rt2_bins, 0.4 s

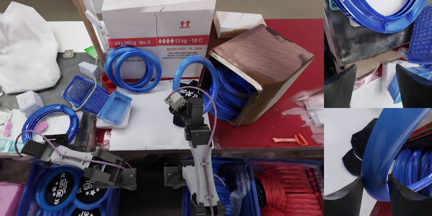R 265 -176 281, 82 19 -53, 48 -73 48, 36. L 162 423 147, 56 36 -75, 81 -2 59, 62. Camera -122 -49 995, 48 -2 -88, -3 -100 1

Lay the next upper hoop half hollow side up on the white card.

0 135 144 130 162 118 126 255 152 97 139 126 116 92 74
